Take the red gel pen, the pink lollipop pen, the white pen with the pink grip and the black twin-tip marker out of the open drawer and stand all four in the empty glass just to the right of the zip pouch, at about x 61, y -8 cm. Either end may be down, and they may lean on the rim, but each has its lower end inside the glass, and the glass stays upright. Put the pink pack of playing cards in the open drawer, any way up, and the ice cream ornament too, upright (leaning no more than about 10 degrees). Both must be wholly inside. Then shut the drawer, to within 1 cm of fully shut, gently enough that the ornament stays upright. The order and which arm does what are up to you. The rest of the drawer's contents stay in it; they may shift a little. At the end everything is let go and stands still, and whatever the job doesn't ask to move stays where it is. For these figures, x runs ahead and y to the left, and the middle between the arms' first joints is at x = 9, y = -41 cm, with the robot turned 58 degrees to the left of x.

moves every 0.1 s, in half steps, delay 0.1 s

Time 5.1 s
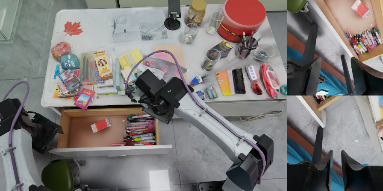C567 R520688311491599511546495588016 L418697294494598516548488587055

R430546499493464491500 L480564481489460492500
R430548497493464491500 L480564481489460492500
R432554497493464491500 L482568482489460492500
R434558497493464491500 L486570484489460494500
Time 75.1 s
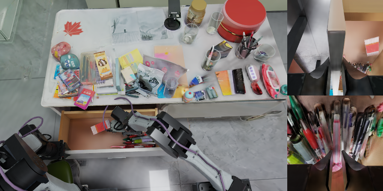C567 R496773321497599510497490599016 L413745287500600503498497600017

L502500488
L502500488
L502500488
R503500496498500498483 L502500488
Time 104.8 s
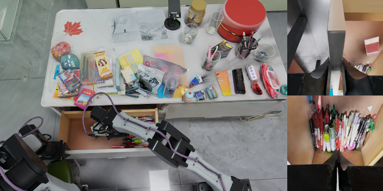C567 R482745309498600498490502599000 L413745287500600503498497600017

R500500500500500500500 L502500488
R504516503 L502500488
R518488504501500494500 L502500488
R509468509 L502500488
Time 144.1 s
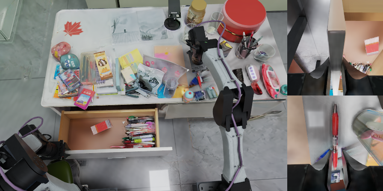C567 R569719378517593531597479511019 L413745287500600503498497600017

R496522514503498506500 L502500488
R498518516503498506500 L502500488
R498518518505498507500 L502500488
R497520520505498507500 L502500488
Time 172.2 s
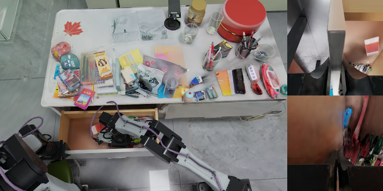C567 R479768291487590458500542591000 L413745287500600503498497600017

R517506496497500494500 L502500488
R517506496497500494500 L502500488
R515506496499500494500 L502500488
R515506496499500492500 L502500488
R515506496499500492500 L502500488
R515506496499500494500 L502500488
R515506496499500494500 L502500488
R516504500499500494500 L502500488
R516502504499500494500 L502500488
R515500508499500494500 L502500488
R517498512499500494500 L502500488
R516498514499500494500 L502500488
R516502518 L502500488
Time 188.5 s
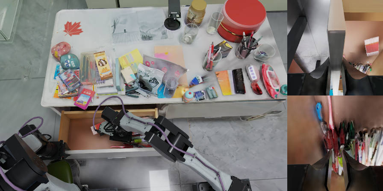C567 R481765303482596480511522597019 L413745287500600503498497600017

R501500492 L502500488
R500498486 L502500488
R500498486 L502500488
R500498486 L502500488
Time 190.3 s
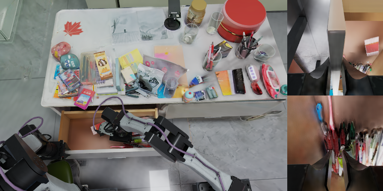C567 R480765303482596480510522597019 L413745287500600503498497600017

R503538492 L502500488
R503542492 L502500488
R503544494 L502500488
R503548494 L502500488
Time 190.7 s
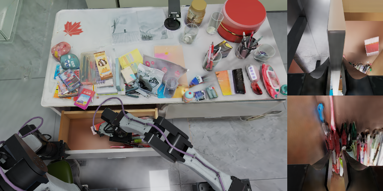C567 R480765302482596479511523597019 L413745287500600503498497600017

R501552494 L502500488
R501550494 L502500488
R503548496 L502500488
R502544498 L502500488
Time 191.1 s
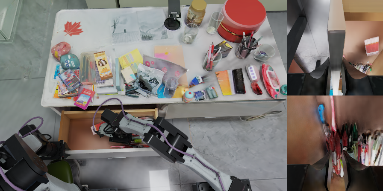C567 R480766301482596479511523597019 L413745287500600503498497600017

R504544499 L502500488
R504544499 L502500488
R504538499 L502500488
R504524499 L502500488
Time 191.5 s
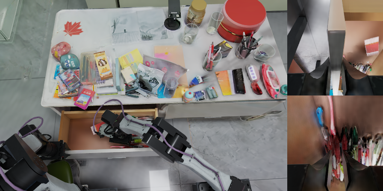C567 R480769301482596480511522597019 L413745287500600503498497600017

R506508499 L502500488
R506500501 L502500488
R506500499 L502500488
R504500499 L502500488
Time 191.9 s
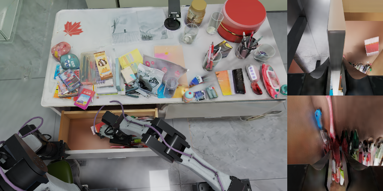C567 R480771301482596480511522597019 L413745287500600503498497600017

R504500499 L502500488
R504500499 L502500488
R504500499 L502500488
R504500499 L502500488
R504500499 L502500488
R504500499 L502500488
R504500501 L502500488
R504502501 L502500488
R504502503 L502500488
R503502504 L502500488
R503502506 L502500488
R503504506 L502500488
R501504508 L502500488
R501504508 L502500488
R501502506 L502500488
R501500506 L502500488
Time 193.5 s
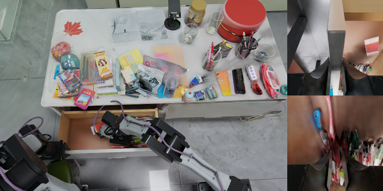C567 R480772301482596480511523597019 L413745287500600503498497600017

R501500506 L502500488
R501500506 L502500488
R501500506 L502500488
R501500506 L502500488
R501500506 L502500488
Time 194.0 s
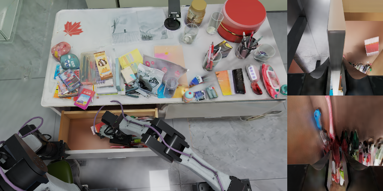C567 R480772301483596479511523597019 L413745287500600503498497600017

R501500506 L502500488
R501500506 L502500488
R501500506 L502500488
R501500506 L502500488
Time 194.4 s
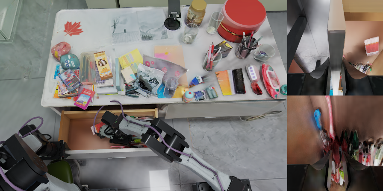C567 R480772301483596479511523597019 L413745287500600503498497600017

R501500504 L502500488
L502500488
L502500488
L502500488
R498500502 L502500488
R494498501 L502500488
R492498501 L502500488
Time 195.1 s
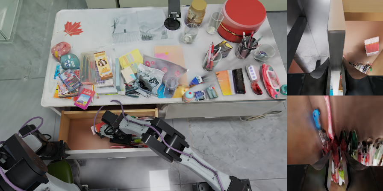C567 R480772301483596479511523597019 L413745287500600503498497600017

R488498500 L502500488
R484496500 L502500488
R480494499 L502500488
R474494501 L502500488
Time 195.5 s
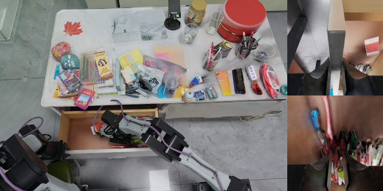C567 R480772302484596479511523597019 L413745287500600503498497600017

R470492500 L502500488
R466490501 L502500488
R462490501503500506500 L502500488
R462482501505500509500 L502500488
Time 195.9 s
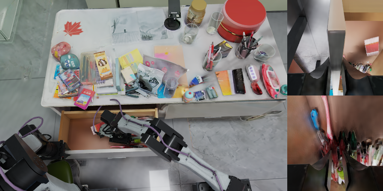C567 R480773302486596478511524596019 L413745287500600503498497600017

R460476501505500511500 L502500488
R460470501505500511500 L502500488
R460462499505500511500 L502500488
R464452497505500511500 L502500488
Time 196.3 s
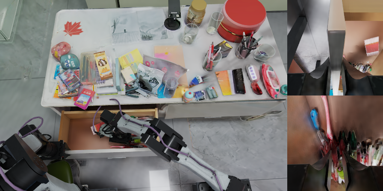C567 R480773302487597477512524596019 L413745287500600503498497600017

R469442494505500511500 L502500488
R479438491503500506500 L502500488
R491436489503500504500 L502500488
R508440485500502498500 L502500488
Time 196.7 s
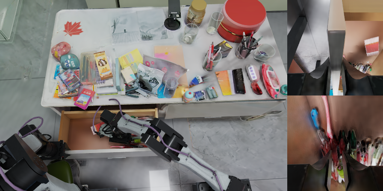C567 R480772302487597478512524596019 L413745287500600503498497600017

R523446481499502492500 L502500488
R523456481497502490500 L502500488
R535464478496502485500 L502500488
R544468476496502481500 L502500488
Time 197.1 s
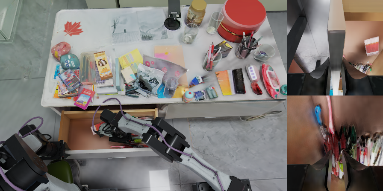C567 R480768302485597479511523597019 L413745287500600503498497600017

R552468475495502479500 L502500488
R552470475495502479500 L502500488
R558472473493502477500 L502500488
R562474472493502475500 L502500488
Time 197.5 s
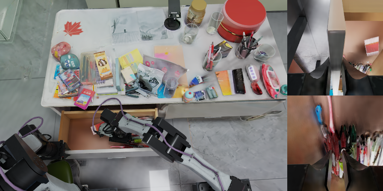C567 R480767302484597479511522597019 L413745287500600503498497600017

R566474472493502473500 L502500488
R572474471492502471500 L502500488
R579476470490502468500 L502500488
R579478470490502466500 L502500488
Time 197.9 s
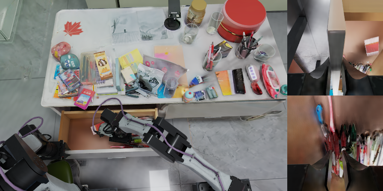C567 R480766302484597480511522597019 L413745287500600503498497600017

R579478470490502466500 L502500488
R579480470490502466500 L502500488
R579480470490502466500 L502500488
R579480470490502466500 L502500488
R579480470490502468500 L502500488
R579478470490502466500 L502500488
R579480470490502466500 L502500488
R579480470490502466500 L502500488
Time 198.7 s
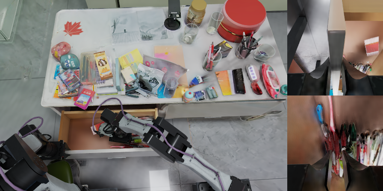C567 R480766302483597480511522597019 L413745287500600503498497600017

R579480470490502466500 L502500488
R579480470490502466500 L502500488
R579480470490502466500 L502500488
R579480470490502466500 L502500488
R579480470490502466500 L502500488
R500500500500500500500 L502500488
L502500488
R504502497 L502500488
R506500497 L502500488
R506500497 L502500488
R506500497 L502500488
R506502497 L502500488
R506502497 L502500488
R506500497 L502500488
R503500496 L502500488
R500502498 L502500488
R498500500 L502500488
R496500499 L502500488
R492500499 L502500488
R490496499 L502500488
R486494498 L502500488
R484492498 L502500488
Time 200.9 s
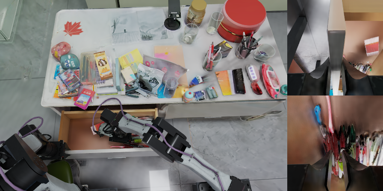C567 R480767302484597480511522597019 L413745287500600503498497600017

R478490497 L502500488
R472488498 L502500488
R468488498 L502500488
R462486497 L502500488
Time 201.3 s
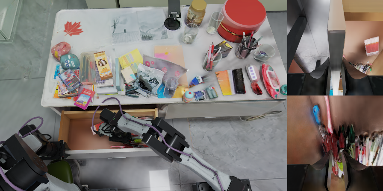C567 R480768303487597480512522597019 L413745287500600503498497600017

R456484496501500506500 L502500488
R450482495501500508500 L502500488
R450482493503500510500 L502500488
R452482496502500512500 L502500488
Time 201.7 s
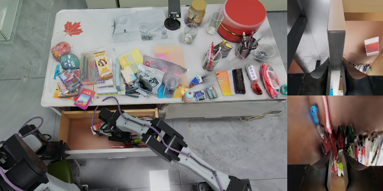C567 R480769303490597479512522597019 L413745287500600503498497600017

R452480496502500514500 L502500488
R452480498502502514500 L502500488
R452480496502500514500 L502500488
R452480496502500514500 L502500488
R454484498502500514500 L502500488
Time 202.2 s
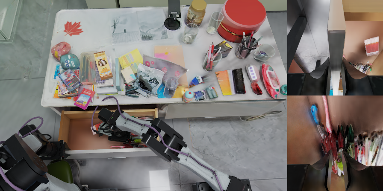C567 R480768303491597478513523597019 L413745287500600503498497600017

R456486500504500515500 L502500488
R459490503504500515500 L502500488
R469494504502500512500 L502500488
R473494508502502512500 L502500488
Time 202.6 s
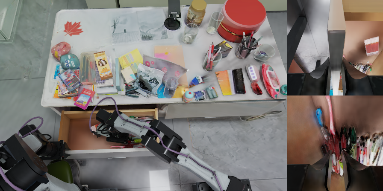C567 R478767302490597479512522597019 L413745287500600503498497600017

R474494511502502512500 L502500488
R481496510503500508500 L502500488
R487496508503500506500 L502500488
R493496507 L502500488
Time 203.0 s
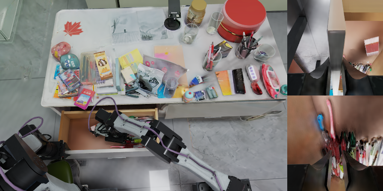C567 R475767302486597479512522597019 L413745287500600503498497600017

R497496504 L502500488
R502496502 L502500488
R504496501 L502500488
R504496501 L502500488
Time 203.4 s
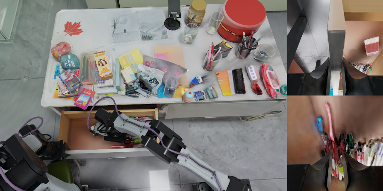C567 R474767303485597480512522597019 L413745287500600503498497600017

R504496501 L502500488
R504496501 L502500488
R504496501 L502500488
R502496500 L502500488
R502496500 L502500488
R502496500 L502500488
R508478483488494498500 L502500488
R515460466478486499500 L502500488
R521448450470482498500 L502500488
R523436445466478498500 L502500488
R515450460474484499500 L502500488
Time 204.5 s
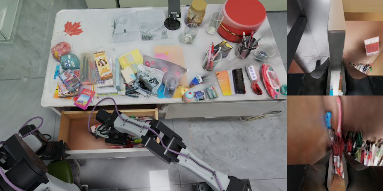C567 R477765298487595471508530595019 L413745287500600503498497600017

R507466475482490500500 L502500488
R500480486490494501500 L502500488
R497490492494496501500 L502500488
R499498492496496499500 L502500488
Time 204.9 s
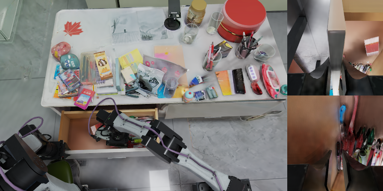C567 R478763295489592463504537593019 L413745287500600503498497600017

R499504492 L502500488
R501504494 L502500488
R501504496 L502500488
R501504496 L502500488
R501504496 L502500488
R501504496 L502500488
R501504496 L502500488
R505506495 L502500488
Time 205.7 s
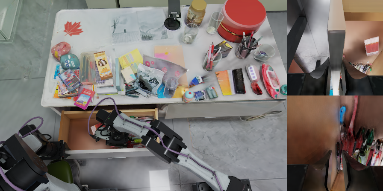C567 R477762295487592464503537593019 L413745287500600503498497600017

R511510491495498495500 L502500488
R513512490495498495500 L502500488
R513512492495500495500 L502500488
R511510493 L502500488
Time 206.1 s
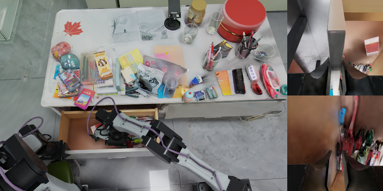C567 R477762295488592462502538592019 L413745287500600503498497600017

R506506497 L502500488
R502504498 L502500488
L502500488
L502500488
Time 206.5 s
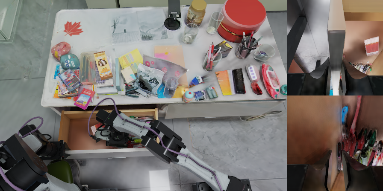C567 R478763294489591461502539592019 L413745287500600503498497600017

L502500488
L502500488
R498498502 L502500488
R496498503 L502500488
R494498503502500502500 L502500488
R496498503 L502500488
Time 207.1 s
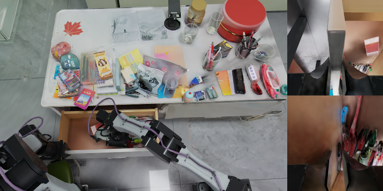C567 R478763294489591461502539592019 L413745287500600503498497600017

L502500488
L502500488
L502500488
L502500488
L502500488
L502500488
L502500488
R496498501 L502500488
R494496503 L502500488
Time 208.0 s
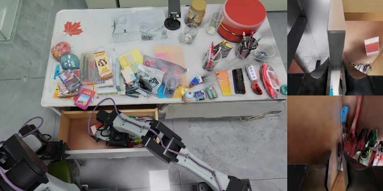C567 R478764294489591461502540592019 L413745287500600503498497600017

R494496503 L502500488
R493496505 L502500488
R493494505 L502500488
R493494505 L502500488
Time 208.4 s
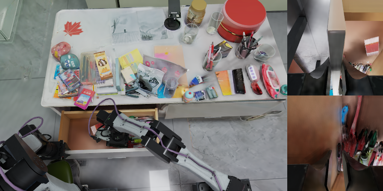C567 R478764294489591461502540592019 L413745287500600503498497600017

R494494503 L502500488
R495504495498500500481 L502500488
R496514485492498499481 L502500488
R498518486492500499492 L502500488
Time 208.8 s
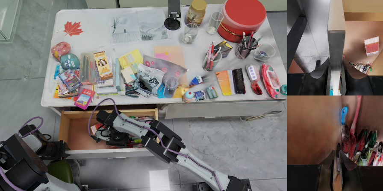C567 R478764294489591461502539592008 L413745287500600503498497600017

R502526482490500497500 L502500488
R513536476491498493500 L502500488
R515540476493498491500 L502500488
R513540478493498493500 L502500488
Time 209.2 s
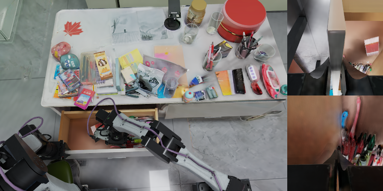C567 R476764294487591460501540591000 L413745287500600503498497600017

R511538479495498493500 L502500488
R509542481495498493500 L502500488
R508544483495498495500 L502500488
R506544485497500496500 L502500488
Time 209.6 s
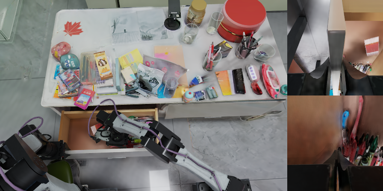C567 R477766293488590459502541591000 L413745287500600503498497600017

R504542486 L502500488
R504542488 L502500488
R506544487 L502500488
R506540487497498496500 L502500488
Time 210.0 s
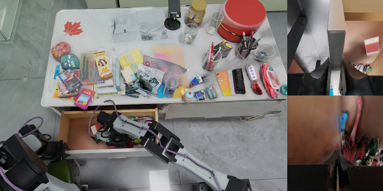C567 R477768293488590459502541591000 L413745287500600503498497600017

R504534488 L502500488
R501526490 L502500488
R504522488 L502500488
R506522487 L502500488
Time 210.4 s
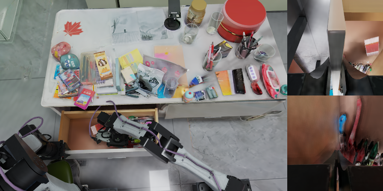C567 R477770293488590459502541591000 L413745287500600503498497600017

R506524487 L502500488
R506522487 L502500488
R505514491 L502500488
R503504494 L502500488
